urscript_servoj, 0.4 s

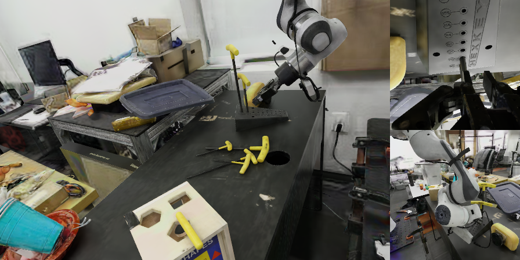R joints -14 34 -26 -125 105 121 -140, 533 -266 86, 74 32 -60, -30 94 13, 21. Camera 231 539 463, 54 -70 -47, -84 -50 -22
servoj([-0.2482, 0.5935, -0.4583, -2.1892, 1.8382, 2.1187, -2.4456])
rq_move(193)

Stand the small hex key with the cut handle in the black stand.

servoj([-0.2229, 0.4213, -0.4526, -2.3597, 1.6063, 2.0893, -1.4754])
